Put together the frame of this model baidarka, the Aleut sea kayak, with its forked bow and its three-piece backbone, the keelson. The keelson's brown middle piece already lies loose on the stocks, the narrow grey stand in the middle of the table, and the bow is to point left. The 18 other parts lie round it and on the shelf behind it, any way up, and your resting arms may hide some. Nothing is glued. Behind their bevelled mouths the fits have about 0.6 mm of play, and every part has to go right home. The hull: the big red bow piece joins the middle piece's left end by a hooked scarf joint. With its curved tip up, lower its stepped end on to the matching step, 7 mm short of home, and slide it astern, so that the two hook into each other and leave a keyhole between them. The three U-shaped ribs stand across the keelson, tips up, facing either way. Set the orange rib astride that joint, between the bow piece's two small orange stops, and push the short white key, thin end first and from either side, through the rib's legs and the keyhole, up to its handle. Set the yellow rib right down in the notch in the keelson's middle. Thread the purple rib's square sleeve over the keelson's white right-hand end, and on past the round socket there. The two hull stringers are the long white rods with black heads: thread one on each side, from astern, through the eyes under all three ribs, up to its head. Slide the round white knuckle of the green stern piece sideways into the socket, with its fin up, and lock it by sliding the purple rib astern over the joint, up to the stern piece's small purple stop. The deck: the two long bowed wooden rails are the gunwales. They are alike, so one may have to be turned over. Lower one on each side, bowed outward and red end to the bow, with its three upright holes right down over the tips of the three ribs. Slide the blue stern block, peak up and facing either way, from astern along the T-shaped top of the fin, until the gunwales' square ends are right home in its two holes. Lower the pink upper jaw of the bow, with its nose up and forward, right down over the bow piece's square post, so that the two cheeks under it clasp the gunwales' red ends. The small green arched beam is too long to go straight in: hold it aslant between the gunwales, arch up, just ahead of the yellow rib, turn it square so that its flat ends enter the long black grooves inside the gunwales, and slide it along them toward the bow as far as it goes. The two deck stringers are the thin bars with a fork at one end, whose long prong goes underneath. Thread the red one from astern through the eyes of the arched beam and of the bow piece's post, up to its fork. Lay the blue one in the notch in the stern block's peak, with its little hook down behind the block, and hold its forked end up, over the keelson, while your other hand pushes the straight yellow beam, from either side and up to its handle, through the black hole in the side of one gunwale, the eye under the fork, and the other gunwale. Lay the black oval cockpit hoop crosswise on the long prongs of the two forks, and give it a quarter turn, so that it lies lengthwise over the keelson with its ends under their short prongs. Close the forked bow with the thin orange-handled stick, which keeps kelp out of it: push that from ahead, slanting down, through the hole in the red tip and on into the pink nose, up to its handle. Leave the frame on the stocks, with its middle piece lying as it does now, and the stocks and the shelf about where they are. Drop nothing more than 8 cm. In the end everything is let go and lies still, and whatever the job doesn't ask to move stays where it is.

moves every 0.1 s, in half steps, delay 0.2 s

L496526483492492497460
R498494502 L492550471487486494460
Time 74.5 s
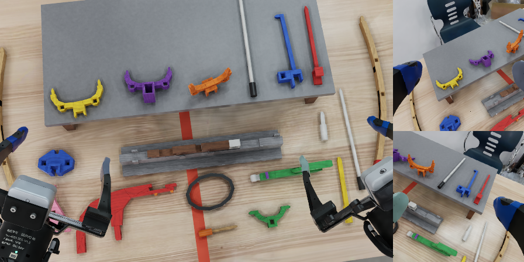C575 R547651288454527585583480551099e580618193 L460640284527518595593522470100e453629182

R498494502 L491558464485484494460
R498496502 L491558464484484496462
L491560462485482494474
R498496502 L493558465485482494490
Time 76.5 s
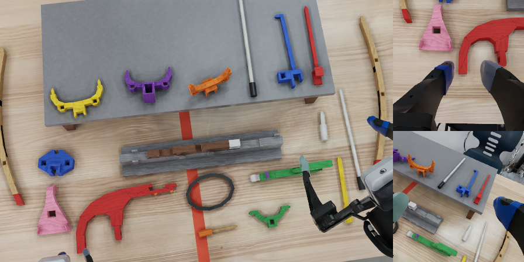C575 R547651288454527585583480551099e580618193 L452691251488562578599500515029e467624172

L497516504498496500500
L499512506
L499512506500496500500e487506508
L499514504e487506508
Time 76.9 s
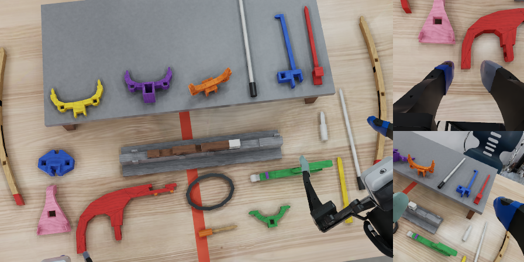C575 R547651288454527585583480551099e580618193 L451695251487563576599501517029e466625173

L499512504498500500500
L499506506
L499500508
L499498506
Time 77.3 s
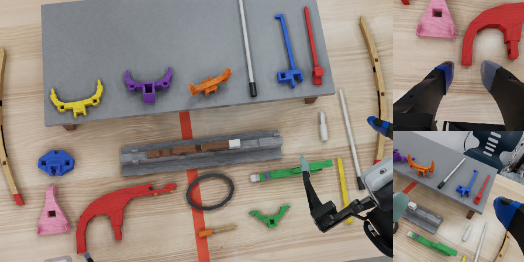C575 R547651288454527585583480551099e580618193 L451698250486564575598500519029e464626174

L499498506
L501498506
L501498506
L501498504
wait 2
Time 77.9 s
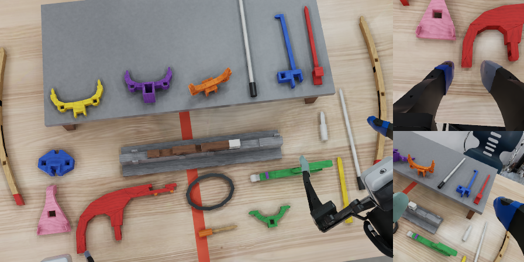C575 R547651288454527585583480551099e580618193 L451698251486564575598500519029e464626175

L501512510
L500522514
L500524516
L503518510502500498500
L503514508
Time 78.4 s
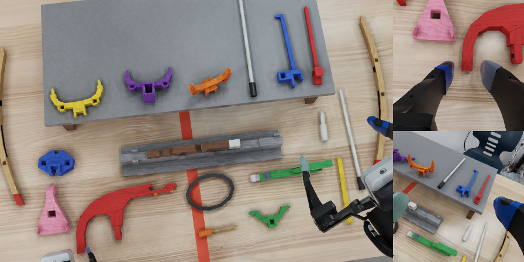C575 R547651288454527585583480551099e580618193 L451700253486564575598500519029e464628177

L501514506
L501514508
L503514508
L503514506e488508513
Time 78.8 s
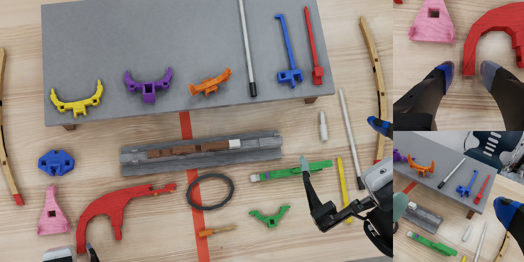C575 R547651288454527585583480551099e580618193 L450703254485564576598500519029e464630180

L503508504e487504506
L500504500500502502476
L498502500500500502476
L500502498498500500488
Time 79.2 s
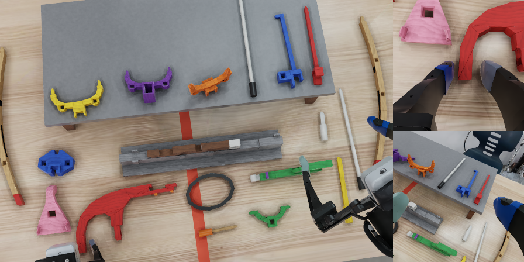C575 R547651288454527585583480551099e580618193 L451705256486563576598499519024e463631182

L500502498498500500492
L500502498498500500492
L500502498500500500492
hold
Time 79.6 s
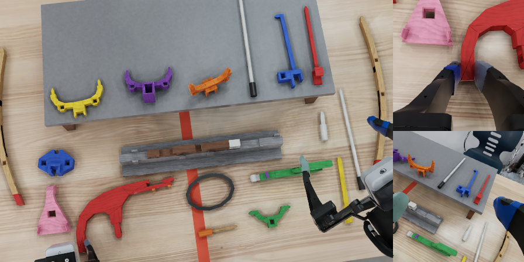C575 R547651288454527585583480551099e580618193 L451705256486563576598499519014e463631182

hold
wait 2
R480508497508492489460 L503472496
R462514497513486476460 L503442494
R468508498510490485460 L502448498
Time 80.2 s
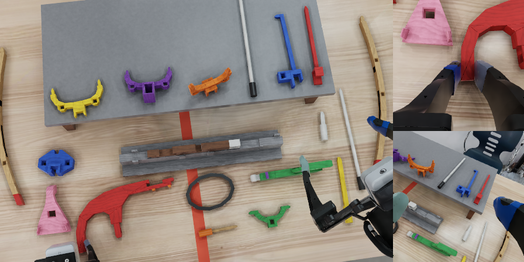C575 R547651288454527585583477552093e580618193 L451705256486564576598499519014e462631181

R472506500510490487461 L508450519499510496490
R466508500513488481473 L520444533491520491490
R466508498510488483489 L519440539495520493490
R466508498512488483500 L524446546495522491490
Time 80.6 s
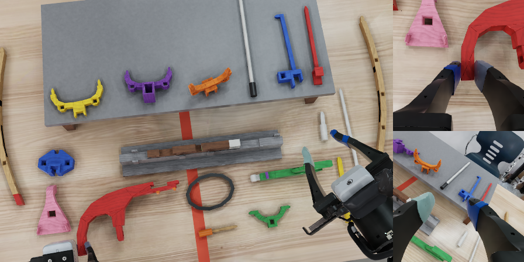C575 R541653288451527583574462556034e580619195 L453697256491568572599497515014e461628177

R464510499515486480500 L532450551491524489490
R466510498510488483500 L525448556499522492490
R466510500510490483500 L529450556499522492490
R464512499513488479500 L533454553491524491490
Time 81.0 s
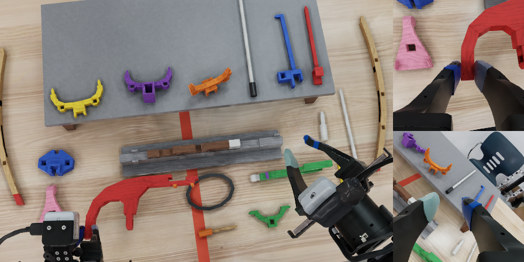C575 R534655287447527581562448558028e580621197 L458689263507574567600491500014e454628180

R468510498510488483500 L529452554497520492490
R468510498511490481500 L529450556497522492490
R464512499513488478500 L535454555491526489490
R466510500510488483500 L527454554497522492490
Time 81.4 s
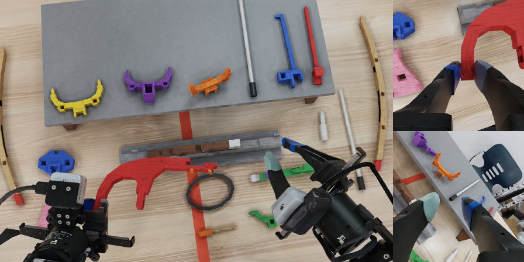C575 R527656287444528578549436558028e579623200 L464682271521578559598484487014e450632189

R468510500510490483500 L527454554497520492490
R464512499513488479500 L532458551491524491490
R466510498510488483500 L527456552497520492490
R464512499513488479500 L512474534503510496490
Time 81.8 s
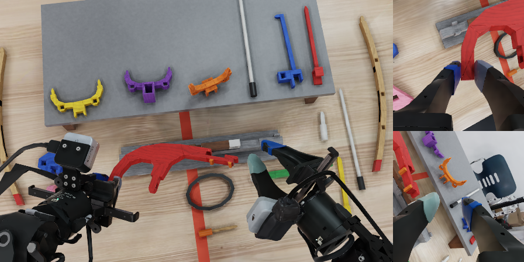C575 R521659286442530576534425556028e578626202 L470675279535581547593475474014e446635201

R456516498516486474500 L504492513
R448516497516482474500 L504496503
R448516495516482472500 L501494504
R470510498510490483500 L501494504
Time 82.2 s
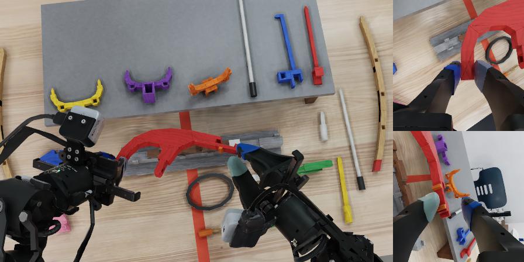C575 R513661286440533573515415550028e576628206 L472671284540580544591472468014e445636209

R470508498508490487500 L503492504
R472512500510490483500 L502494502
R466510500510490483500 L502496502
R480508499505494491500
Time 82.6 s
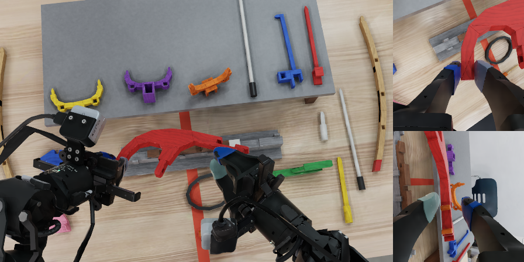C575 R506663285438535570498410544028e574631209 L472671284540580544591472468014e445636209

R485504504503496494500
R487506506503496494500
R483506508503496494500
R485508506503498494500
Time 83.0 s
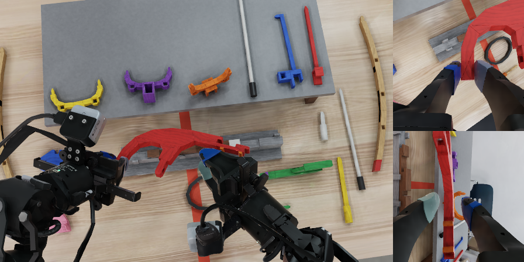C575 R502664285437537569490409540028e572633212 L472671284540580544590472467014e445636209

R487506506505498495500
R487508506503496494500
R489506507
R493502505
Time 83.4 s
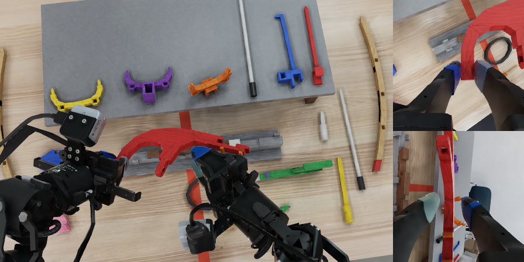C575 R500666286437538568486408538028e571634213 L473670284540580544590472467014e445636209

hold
hold
hold
R489506509
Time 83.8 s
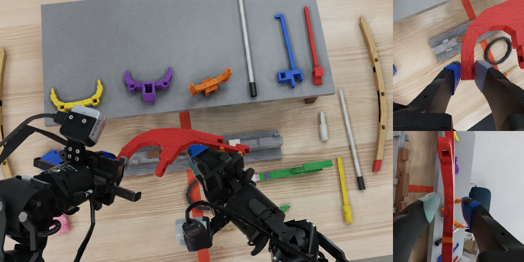C575 R499666287437538568484409537028e569635215 L473670284540580544590472467014e445636209

R482510514502500498500
R480510516
R485508510
R489506511
R491504511
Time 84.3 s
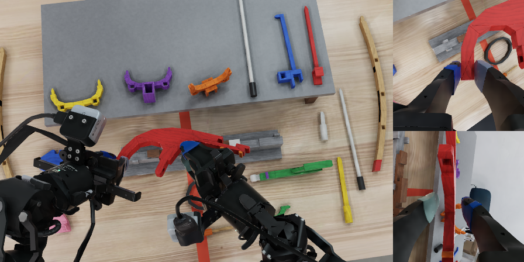C575 R496668289437539568483408537028e567636217 L473670284540580544590472467014e445636209

R491504511e497502520
R489504511e499502522
R488504513502500502500
R497504510
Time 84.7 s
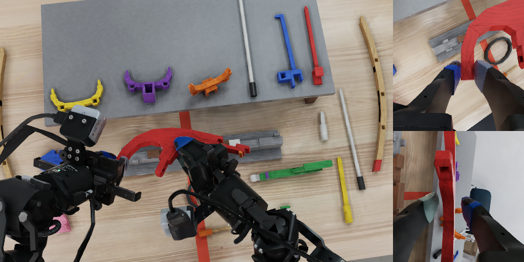C575 R493669291437538568484408537028e565637219 L473670284540580544590472467014e445636209

R499500504500500502473
R500498500500500500473
R500498500500500500486
R500498500500500500489
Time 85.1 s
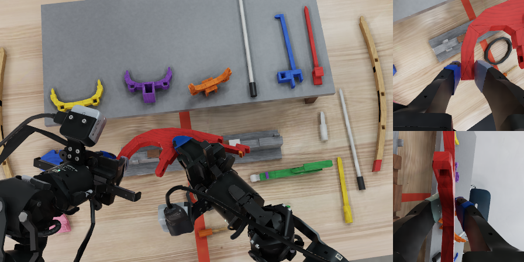C575 R493670292438538568484408536013e565637221 L473670285540580544590472467014e445636209

R500500500500500500489
R500500500500500500489
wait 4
L498500500500500500514
L500500500498500500514
L500500500498500500511
hold
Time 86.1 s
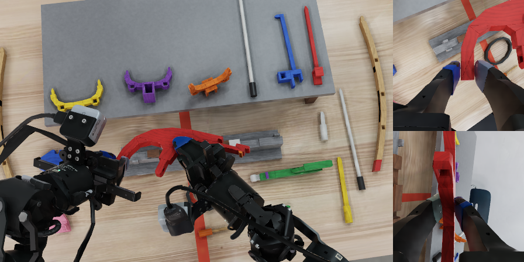C575 R493670292438538568484408536012e565637221 L473670285541580544590472467021e445636209

hold
hold
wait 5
L488476486
L475452475
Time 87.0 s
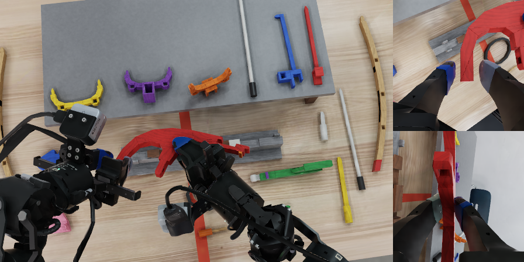C575 R493670292437538568484408536012e565637221 L473670285541580544590472467026e445636209

L476462481
L488480480516494500500
L496486471531490496500
L501492460535490496500
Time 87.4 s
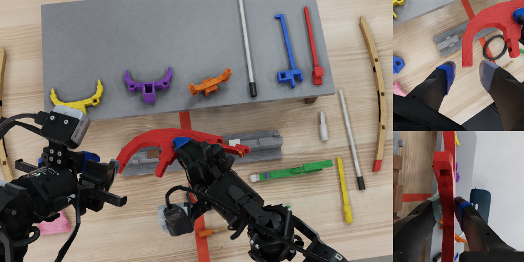C575 R493670292437538568484408536012e565637221 L469663282540579547591473467026e443634205

L508500457535490494500
L512504455533490492500
L510508453533488494500
R519488480 L512508455533488494500
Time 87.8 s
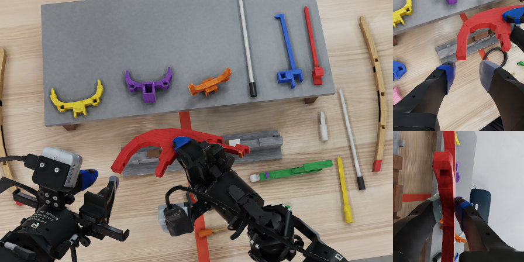C575 R493670292437538568484408536012e565637221 L470661276538562568592479468026e448630188

R538478459 L514512455531490492500e540462441
R531486464 L508512469517494496500
R512498469483502506490e520488484 L510514467517494496500
R500498468472506514490e510494485 L510504467531490496500
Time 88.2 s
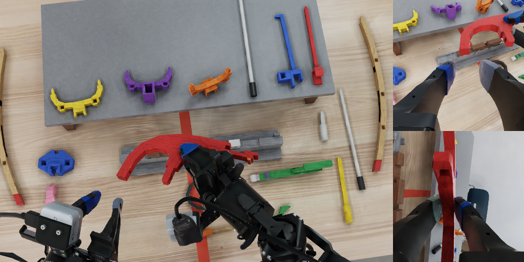C575 R496667288437538568484408536012e569635218 L471662269534542584594483471026e456624175

R488504466468506516490 L514516453529490492500
R478516467466504516490 L514516455531490492500
R469516476465506518490 L514516470525490495500
R467518477465506518490 L518518482519492494500
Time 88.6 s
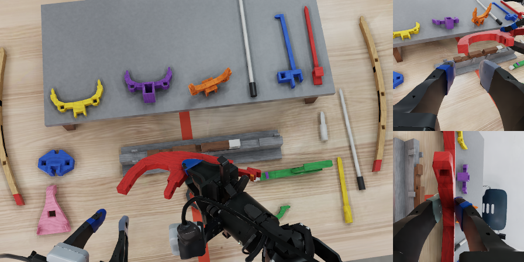C575 R495668282435544562493415553012e570635215 L473662264530521593595487473026e461621171

R467522477463506517490 L513510494510496497500
R469524478464506515490 L504506501
R472522480466506514490
R476518483472506512490
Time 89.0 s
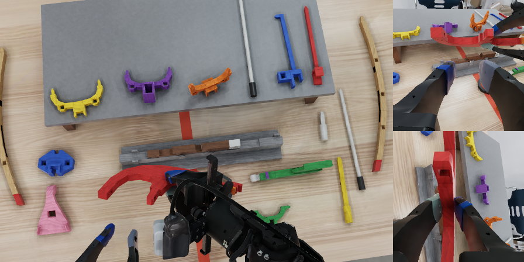C575 R489671278431550553505430572012e564637214 L475665260526510596596487476026e465622171

R481516487479504509490
R489510491485502506490 Le488500500
R493508493487502504490 Le486500500
R491508493487502504490
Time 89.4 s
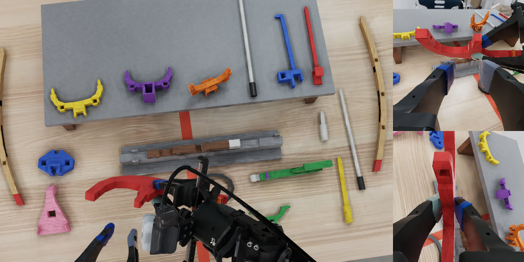C575 R484674275429553546512444582012e559638213 L475665260525510596596487476026e464622171

R489510491487502506490
R489510491487502506490e501502510
R489510491485502506490e502502512
R491508493490500503490
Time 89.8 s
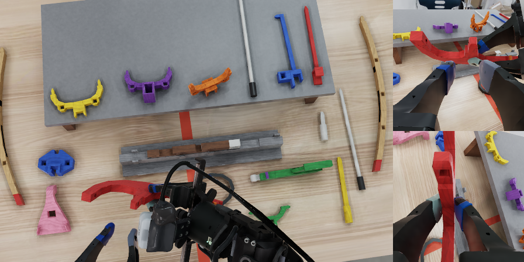C575 R482676273427554543516452587012e558638213 L475665260525510596596488476026e463622171

R497506496
hold
hold
hold
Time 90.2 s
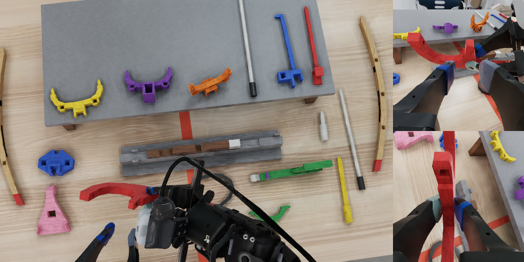C575 R481677273426555540517458589012e558638214 L475665260526510596596487476026e463622172

L506498513502500500500
L511498524
L511500526502500500500
L510502519
L508502515
